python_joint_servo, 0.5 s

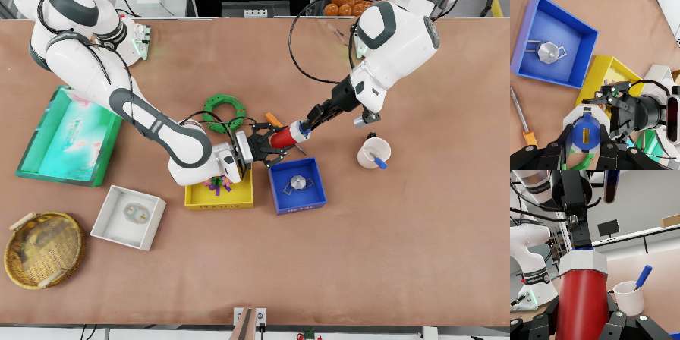R joints 4 61 46 -85 68 126 -120, 473 119 210, -34 94 -2, 92 33 -22, 53. L joints -32 -6 -3 -138 -58 153 -16, 467 171 270, 22 -60 -77, 41 -66 63, 33. Camera 860 33 1039, -32 -1 -95, 0 100 -1
right.servo_j([0.067, 1.063, 0.805, -1.482, 1.181, 2.202, -2.093])
right.gripper.move(0.053)
left.servo_j([-0.554, -0.110, -0.050, -2.407, -1.009, 2.664, -0.275])
left.gripper.move(0.033)

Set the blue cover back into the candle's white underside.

right.servo_j([0.080, 1.075, 0.801, -1.449, 1.169, 2.190, -2.075])
right.gripper.move(0.013)
left.servo_j([-0.556, -0.111, -0.048, -2.408, -1.009, 2.663, -0.274])
left.gripper.move(0.000)
